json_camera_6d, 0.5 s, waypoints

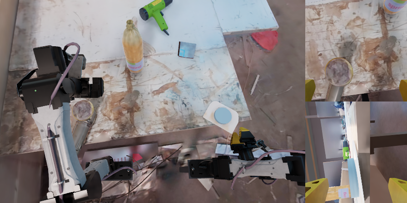R 410 147 871, -8 -87 48, -4 48 87, 66. L -238 -53 624, -3 -13 99, 100 0 3, 94. Camera 868, 1 -36 -93
{"right": {"position": [0.410, 0.147, 0.871], "rotation": [0.996, -0.053, 0.074, -0.039, 0.485, 0.874], "gripper": 0.066}, "left": {"position": [-0.238, -0.053, 0.624], "rotation": [0.005, -0.992, -0.125, 1.000, 0.002, 0.029], "gripper": 0.094}}

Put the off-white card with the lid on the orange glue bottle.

{"right": {"position": [0.380, 0.127, 0.876], "rotation": [0.982, -0.166, 0.095, -0.014, 0.434, 0.901], "gripper": 0.047}, "left": {"position": [-0.238, -0.053, 0.624], "rotation": [0.006, -0.992, -0.125, 1.000, 0.002, 0.029], "gripper": 0.094}}
